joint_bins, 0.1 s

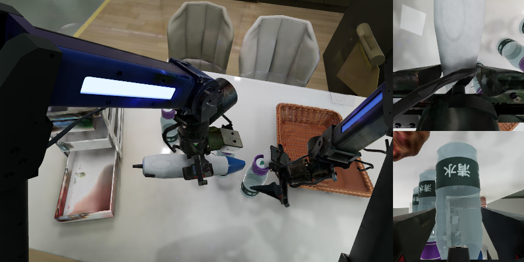R joints -16 132 54 -24 -56 -103, 294 -178 91, 8 84 -54, -99 12 4, 55. L joints -46 116 80 -50 1 36, 273 -12 193, 1 -5 -100, 98 18 0, 54. Camera -2 -8 693, 60 -1 -80, 2 -100 3

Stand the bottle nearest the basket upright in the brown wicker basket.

130 137 147 97 135 102 124 128 128 128 128 128 128 42
